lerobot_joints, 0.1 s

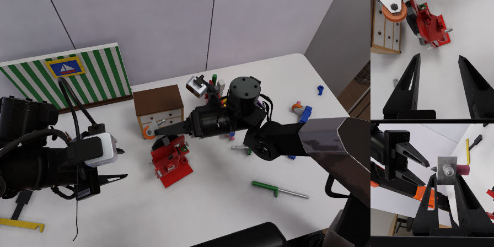R joints 30 109 -56 -51 56 59, 315 12 220, 8 100 -3, 45 -7 -89, 18. L joints -28 94 -95 56 -30 58, 261 102 227, 17 -67 -73, -98 -1 -22, 42. Camera 58 25 663, 51 -13 -85, -26 -97 0
{"right_j1.pos": 30.2, "right_j2.pos": 108.9, "right_j3.pos": -55.6, "right_j4.pos": -51.0, "right_j5.pos": 55.9, "right_j6.pos": 59.0, "right_grip.pos": 20, "left_j1.pos": -28.4, "left_j2.pos": 93.9, "left_j3.pos": -94.9, "left_j4.pos": 55.7, "left_j5.pos": -29.6, "left_j6.pos": 58.4, "left_grip.pos": 45}

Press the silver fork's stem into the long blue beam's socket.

{"right_j1.pos": 31.5, "right_j2.pos": 103.4, "right_j3.pos": -50.7, "right_j4.pos": -44.9, "right_j5.pos": 54.1, "right_j6.pos": 46.2, "right_grip.pos": 0, "left_j1.pos": -33.1, "left_j2.pos": 98.6, "left_j3.pos": -104.6, "left_j4.pos": 64.3, "left_j5.pos": -25.0, "left_j6.pos": 59.5, "left_grip.pos": 45}
